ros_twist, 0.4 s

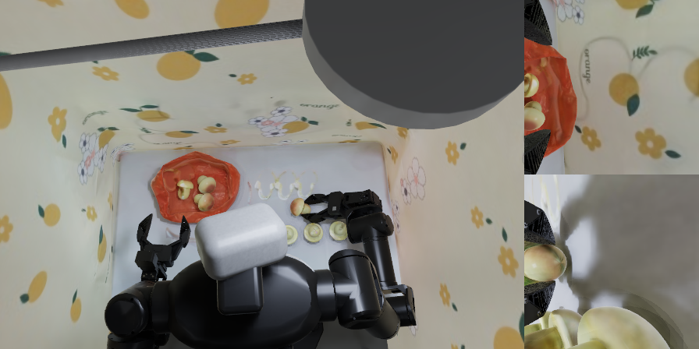R 294 -204 20, 9 76 -64, -95 25 16, 42. L 269 236 232, 96 -12 -26, -13 -99 -1, 92. Camera 6 -47 1377, 30 -1 -95, -7 -100 -1

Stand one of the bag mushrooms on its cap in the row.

right_twist: {linear: {x: -0.010, y: -0.002, z: 0.034}, angular: {x: 0.00, y: 0.01, z: 0.00}}
right_gripper: {position: 0.026}
left_twist: {linear: {x: 0.000, y: 0.000, z: 0.000}, angular: {x: 0.00, y: 0.00, z: 0.00}}
left_gripper: {position: 0.092}
